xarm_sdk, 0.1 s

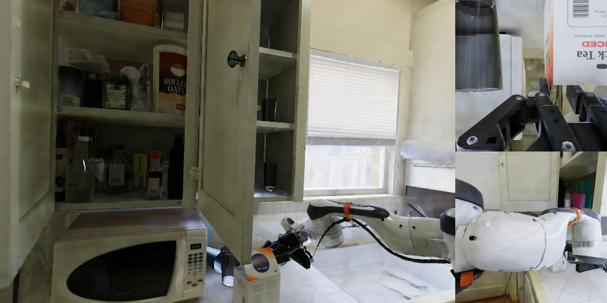R 699 -64 131, 16 92 -37, -99 17 1, 27. Camera 99 504 551, 83 -56 -2, -55 -83 4
arm.set_servo_cartesian([698.8, -63.9, 131.1, 178.6, 68.2, -101.2])
arm.set_gripper_position(256)

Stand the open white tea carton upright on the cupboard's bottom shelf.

arm.set_servo_cartesian([707.4, -62.5, 129.4, 180.4, 69.4, -99.9])
arm.set_gripper_position(259)
